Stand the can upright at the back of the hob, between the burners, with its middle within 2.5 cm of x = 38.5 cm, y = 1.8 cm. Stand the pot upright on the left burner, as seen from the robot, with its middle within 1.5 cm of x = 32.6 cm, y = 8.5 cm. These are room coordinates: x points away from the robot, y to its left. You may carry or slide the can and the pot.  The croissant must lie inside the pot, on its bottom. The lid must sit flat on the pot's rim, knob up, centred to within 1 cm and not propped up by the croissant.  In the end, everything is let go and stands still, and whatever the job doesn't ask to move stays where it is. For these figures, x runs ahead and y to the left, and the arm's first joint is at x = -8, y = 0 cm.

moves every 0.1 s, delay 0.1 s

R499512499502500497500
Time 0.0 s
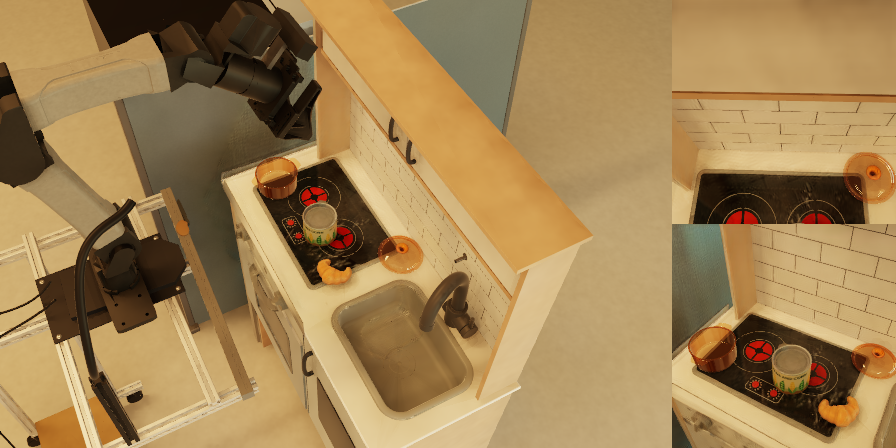C553 R488710459566566536549499413074

R498523497503501494500
R491542493503501494500
R487557491502501496500
R487558491502501497500
R487558491502501497500
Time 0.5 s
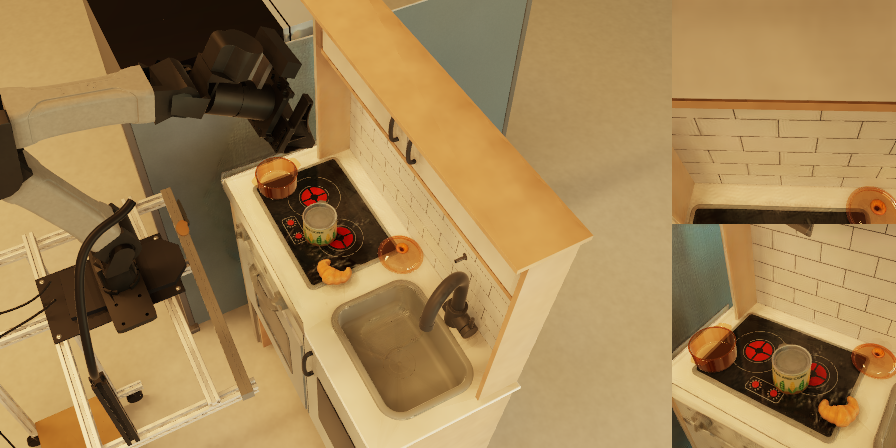C553 R489719459576550542548499413074

R488556490502501497500
R488556490501502498500
R487558489500502500500
R487559488500502500500
R488551489500502502500
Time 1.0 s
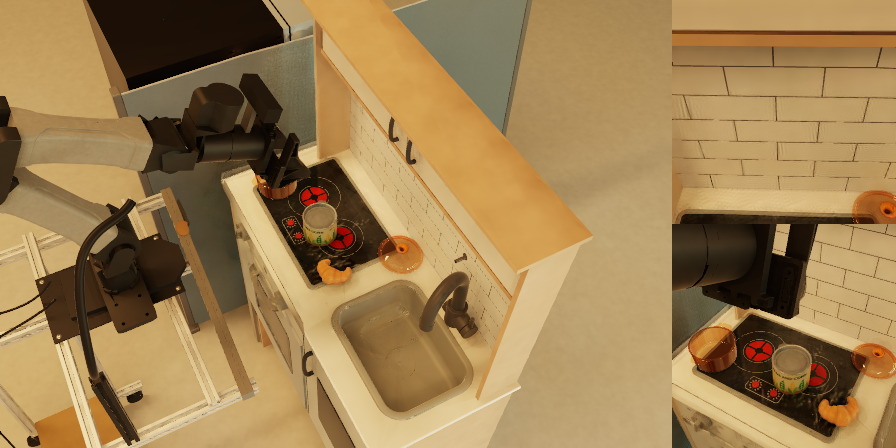C553 R487735458582536544548499412074

R488554488498503505500
R489557488498503505500
R488552488497502507500
R486553487496502510500
R489545489497502508500
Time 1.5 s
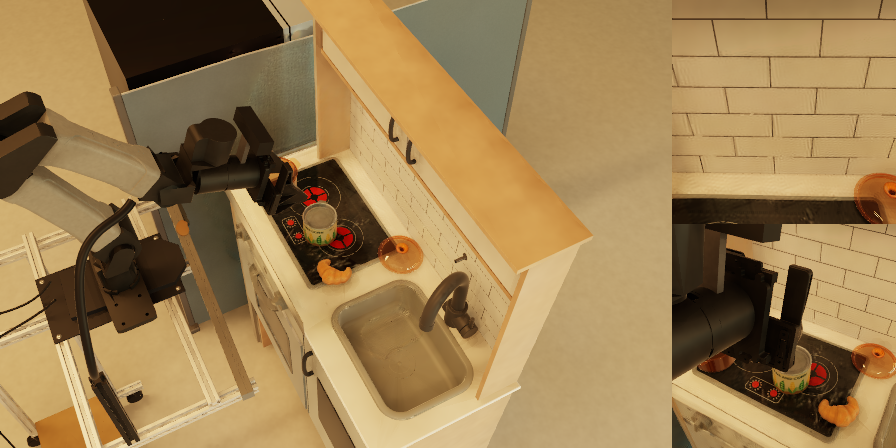C553 R486747456583534544547499412074

R489541491497502508500
R487543490496502510500
R489538491497502509500
R490535492497502509500
R488531491497502509500
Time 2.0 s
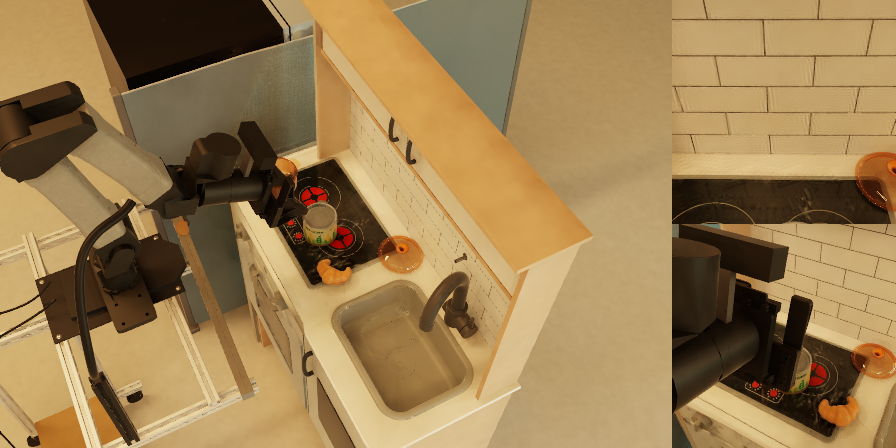C553 R486755456583537543546499411074

R490528492497502508500
R492526493497502508500
R493527493497502509500
R494523494497502508500
R497519495498502506500
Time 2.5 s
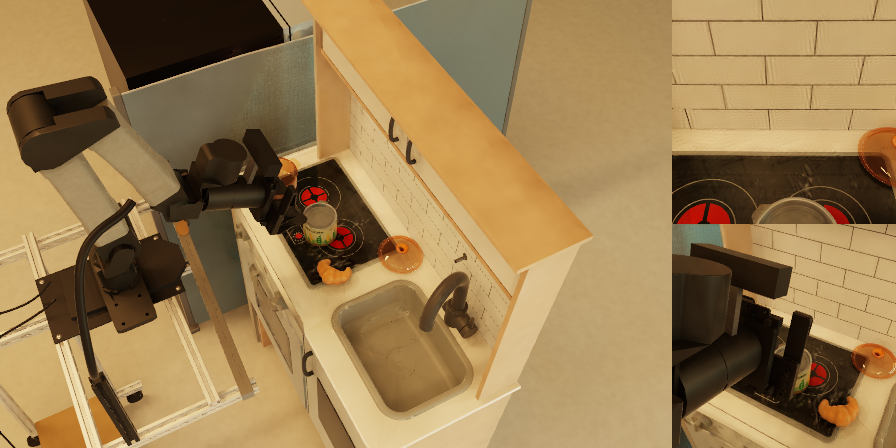C553 R485761455580542542547499411074

R500516497498502506500
R500513497499502505500
R500510497499502504500
R497510496499502504500
R497510495499502504500
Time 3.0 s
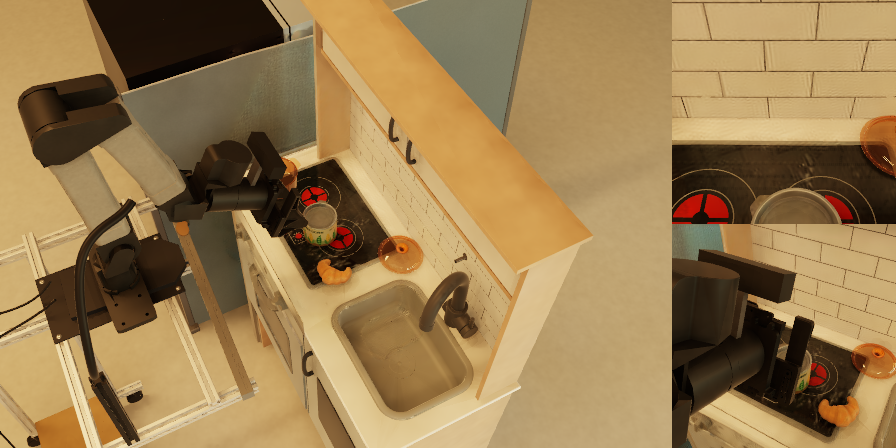C553 R486763456580544541547499411074

R497510496499502503500
R497510496499502503500
R498508496500502503500
R498504497
R498503498
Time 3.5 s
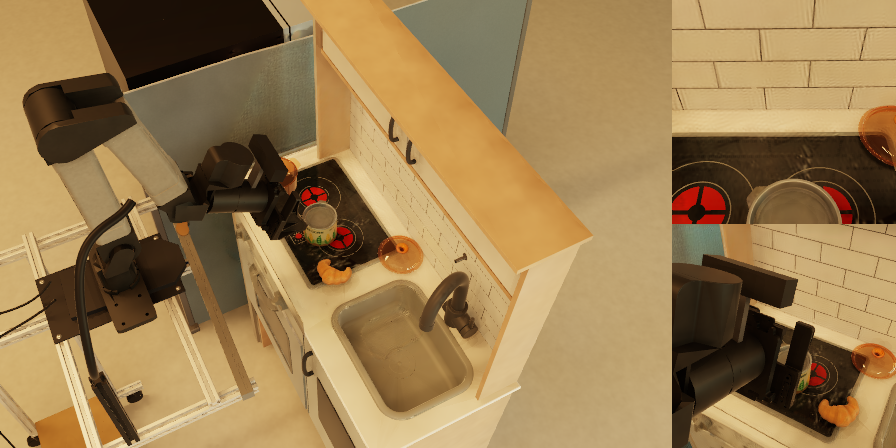C553 R485764455579546540545500411074

R498503499
R498503499
R498502499
R499501499
hold
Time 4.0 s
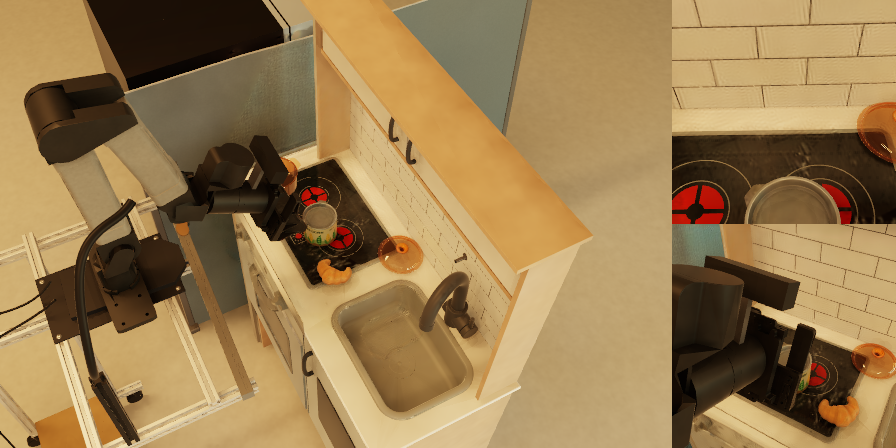C553 R485765455579547539545500411074

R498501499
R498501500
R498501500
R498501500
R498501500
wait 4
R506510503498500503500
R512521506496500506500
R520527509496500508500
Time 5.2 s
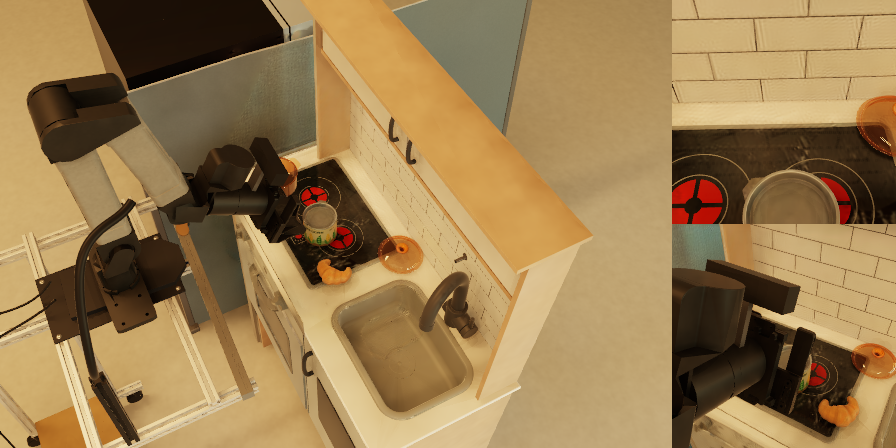C553 R485770454577552538545500410074

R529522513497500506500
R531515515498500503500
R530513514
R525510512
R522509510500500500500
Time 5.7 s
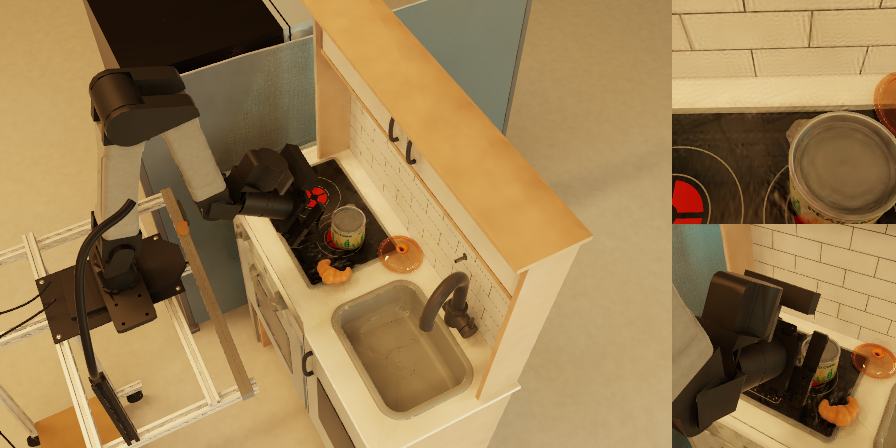C553 R493779459572559536545500410074

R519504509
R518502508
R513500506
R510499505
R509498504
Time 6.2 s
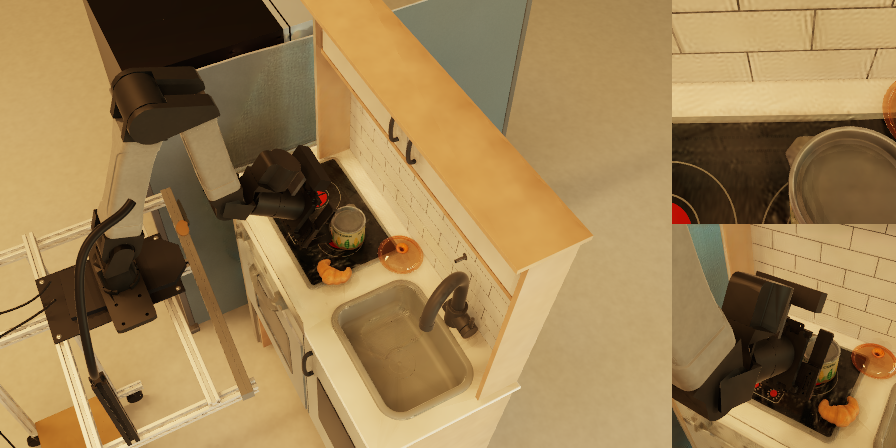C553 R496781460572559536545500410074

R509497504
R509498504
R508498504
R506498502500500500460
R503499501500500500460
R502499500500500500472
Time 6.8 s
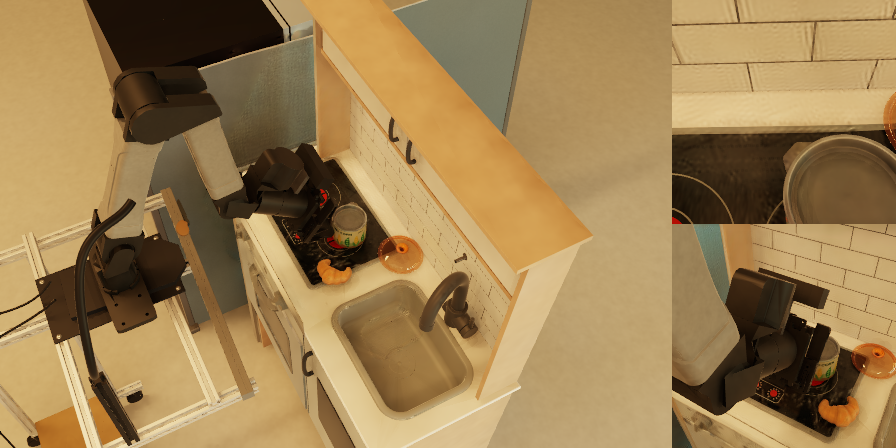C553 R499780461573558536545500410037

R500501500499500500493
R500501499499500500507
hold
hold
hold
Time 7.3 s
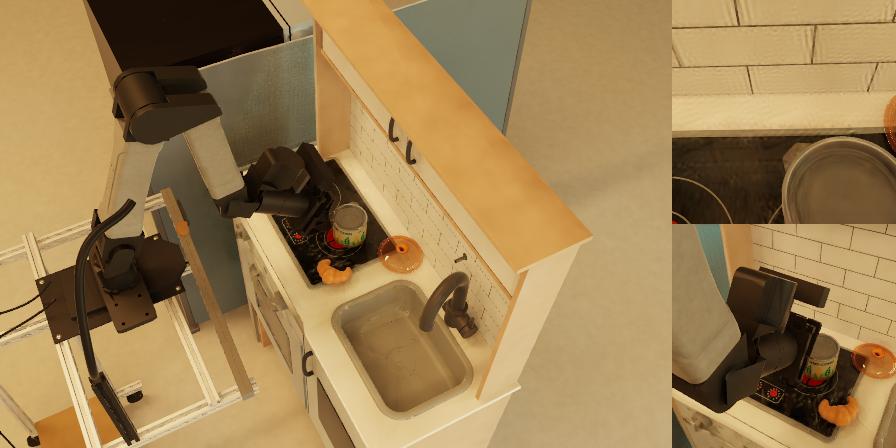C553 R499780461573558536545500410029

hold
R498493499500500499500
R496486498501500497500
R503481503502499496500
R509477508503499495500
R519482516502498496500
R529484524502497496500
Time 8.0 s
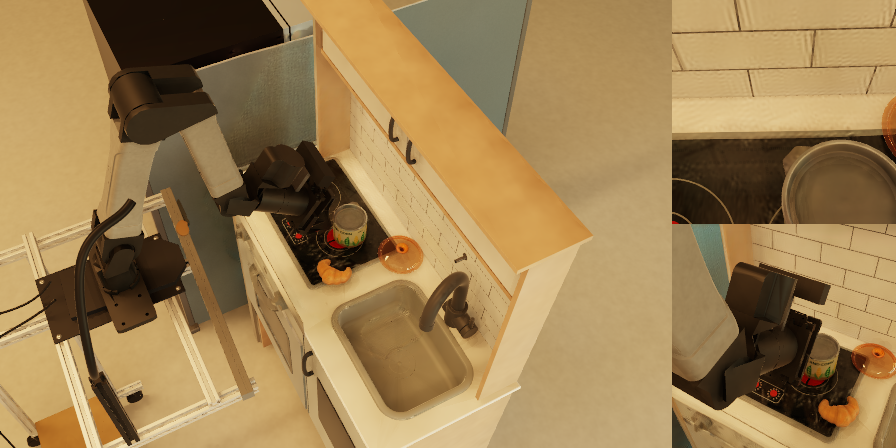C553 R500778462573558536545500410029

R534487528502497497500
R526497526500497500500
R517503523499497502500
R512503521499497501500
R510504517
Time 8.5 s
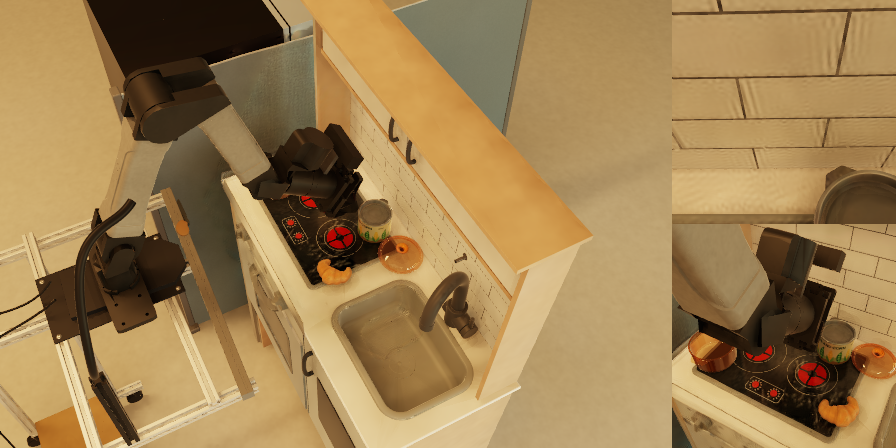C553 R513775470573557538546500411029

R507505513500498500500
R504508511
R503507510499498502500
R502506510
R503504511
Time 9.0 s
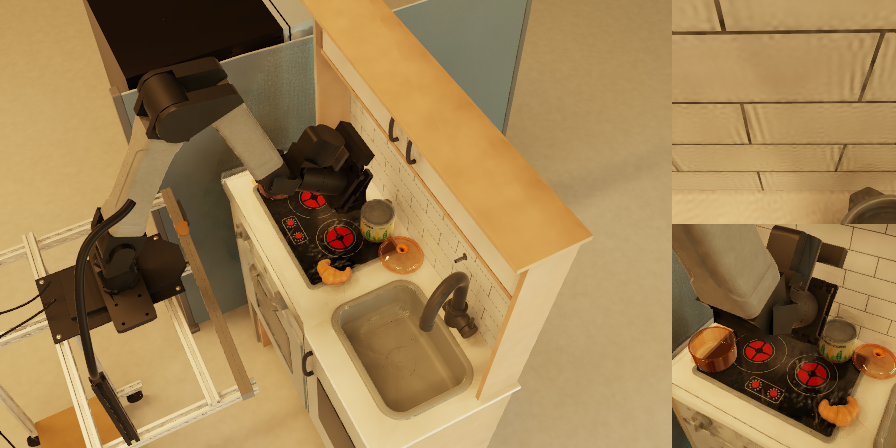C553 R516778473572558538546500411029

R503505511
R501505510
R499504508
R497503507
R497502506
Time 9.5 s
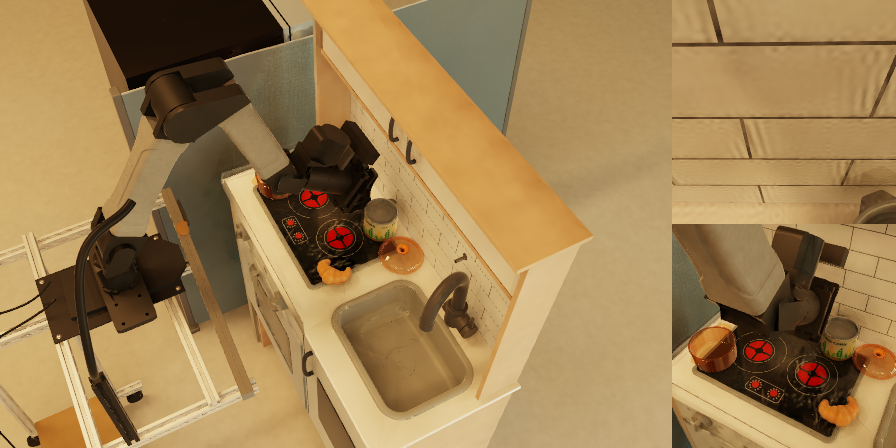C553 R518779474572558538547500412029

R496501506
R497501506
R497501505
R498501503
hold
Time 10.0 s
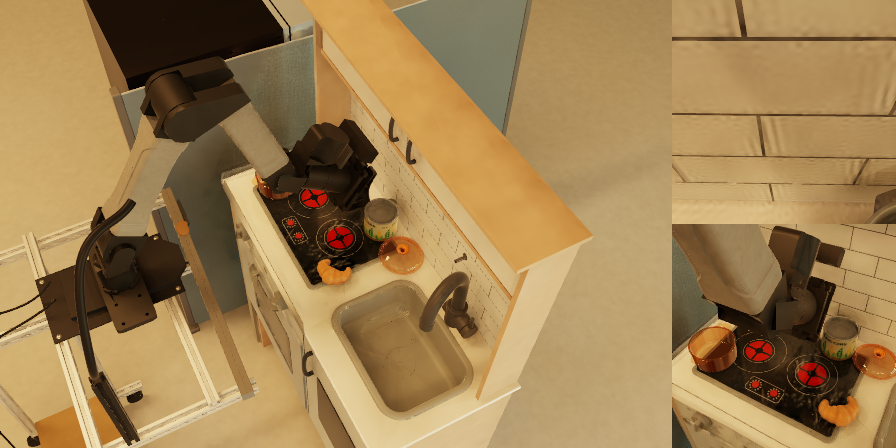C553 R517779476571558539548500412029

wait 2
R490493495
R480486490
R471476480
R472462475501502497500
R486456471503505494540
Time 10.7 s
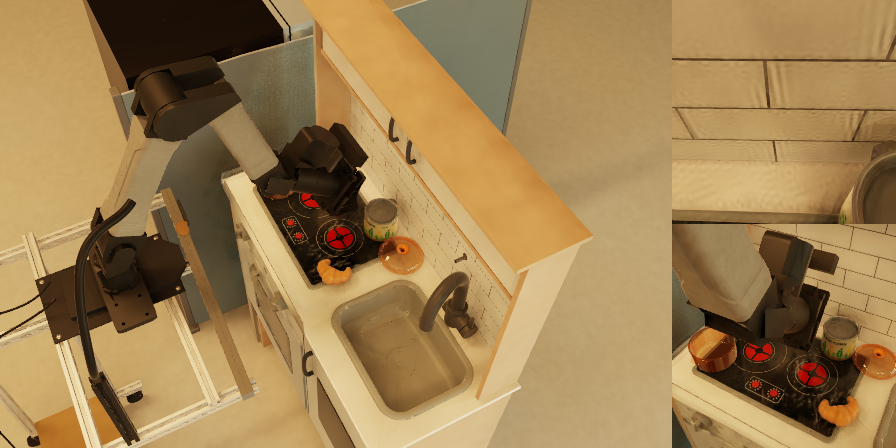C553 R509777471570560538548500412029

R496460467503507493540
R503475465502508496530
R505486467501508498509
R504492474501506499500
R500493482500504499500
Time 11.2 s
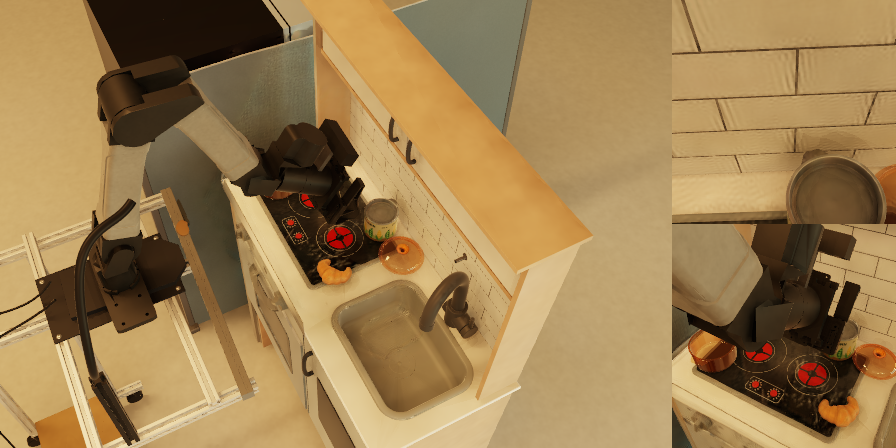C553 R511768462576555534541500409073

R501496487500503500500
R501498490
R504499489
R506501489500503500500
R505501491
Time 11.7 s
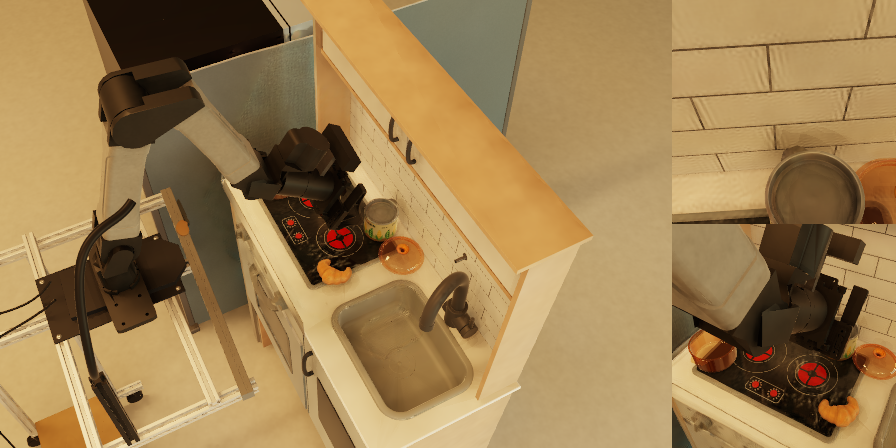C553 R511768460576556532539500408073

R506502492
R509502493500502500500
R509500493
R507498494
R504497494
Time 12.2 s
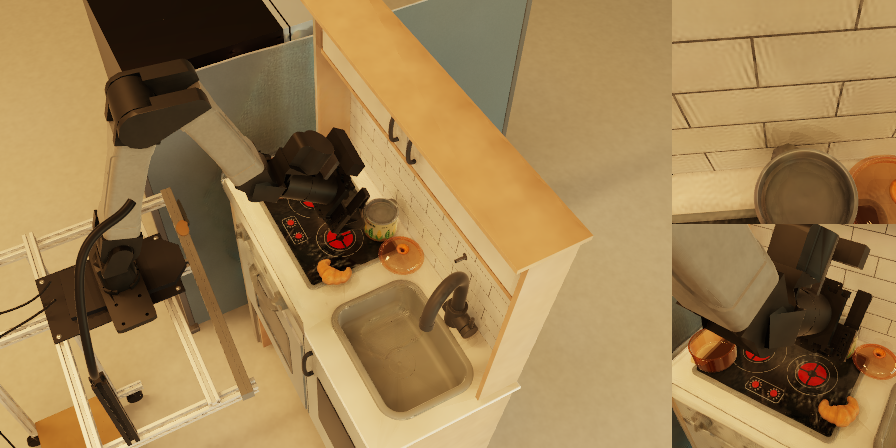C553 R513770460576557532538500408073

R504498494
R503498494
R503498494
R503498495
R502498497
R501498499
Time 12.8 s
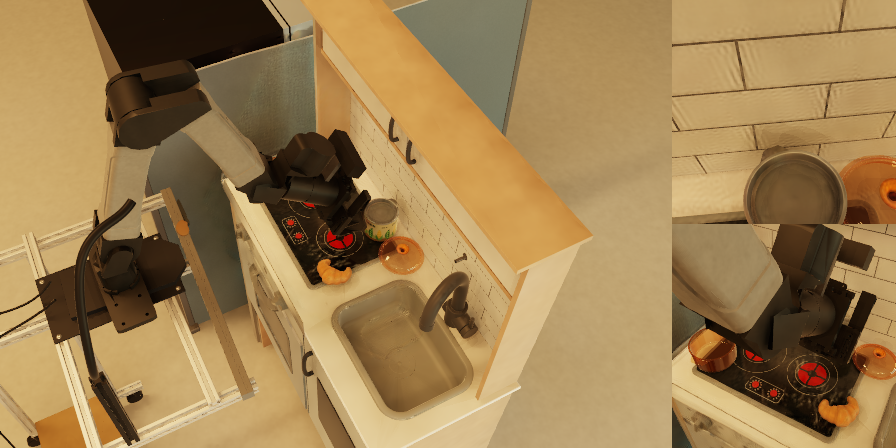C553 R513769458577557530537500407073

hold
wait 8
R509506503500500501500
R517513505
R523521507499501502500
R518527506499500504500
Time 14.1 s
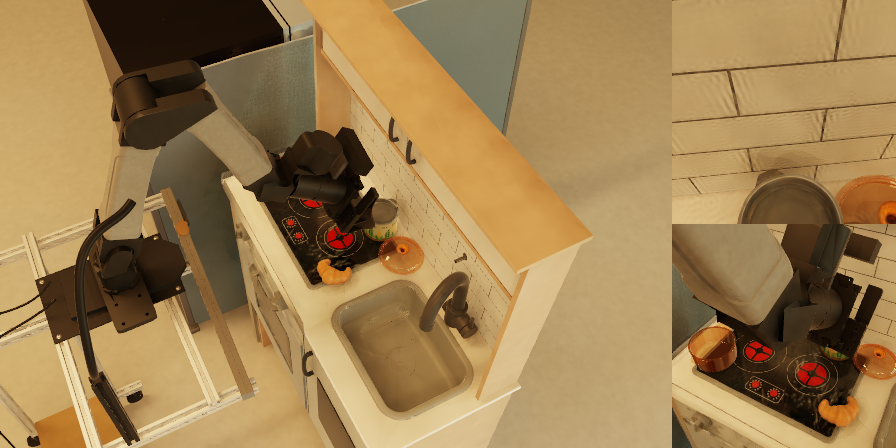C553 R519770460578555530537500407073

R511523505499500504500
R510518504
R509516504
R508517504
R503517502
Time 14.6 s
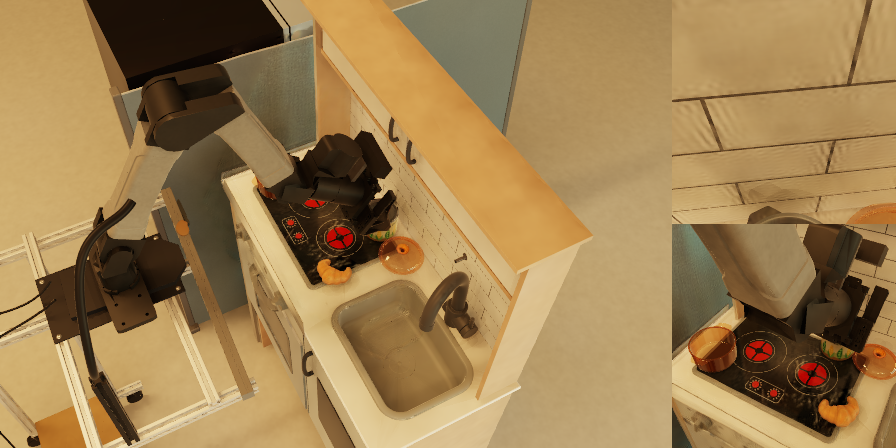C553 R526774463577556530537500407073

R501517501
R501516501
R503516502
R502515501
R501515501
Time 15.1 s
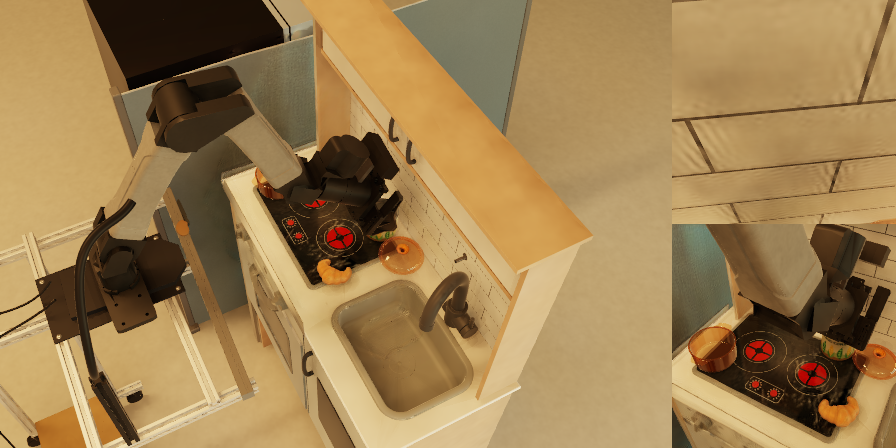C553 R528776464577556530537500407073

R501516501
R499515500
R497515499
R496513499
R496513499
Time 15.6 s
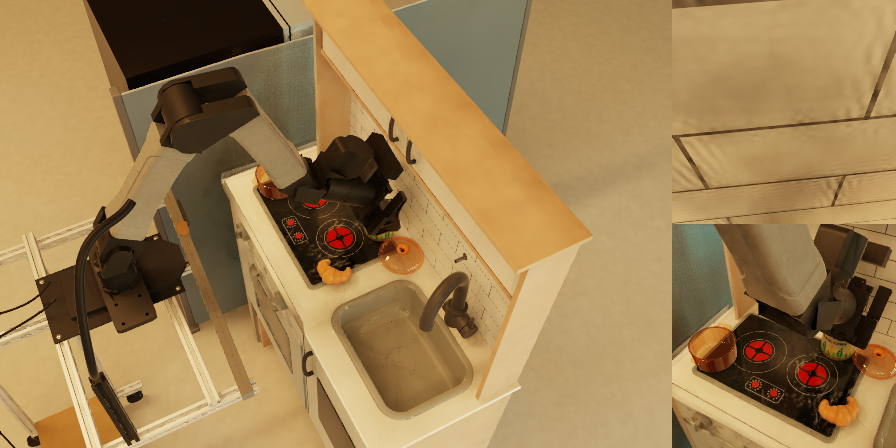C553 R530777464577556530537500407073

R496513499
R495513499
R495511499
R497506499
R498503500
R499502500
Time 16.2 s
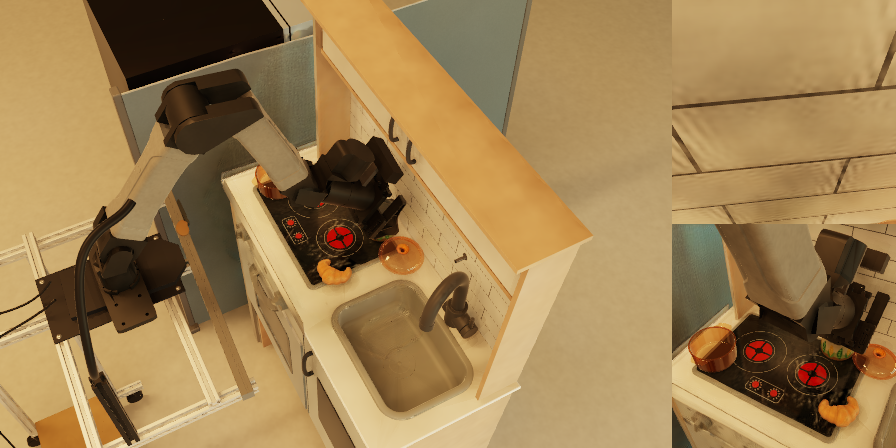C553 R529780464576558530537500407073

R499502500
hold
hold
hold
R499500500500500499460
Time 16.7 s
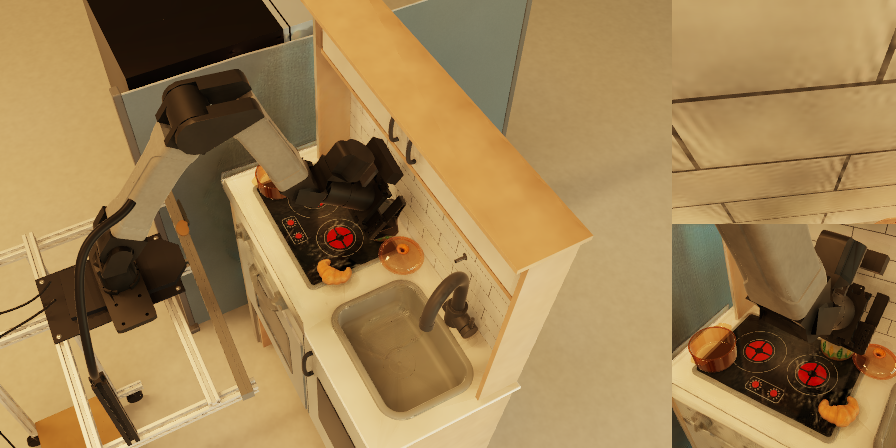C553 R529780464576558530537500407073

R499500500500500499460
R499500500500500500469
R498501500500500500470
R498501500500500500470
R498501500500500500470
